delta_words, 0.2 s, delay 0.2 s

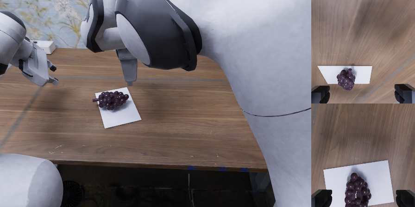R -87 484 715, 1 100 0, 20 0 -98, 77. L -354 484 711, 58 78 23, -37 0 93, 77. Camera 641, 2 65 76, 100 -2 0

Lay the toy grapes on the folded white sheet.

done
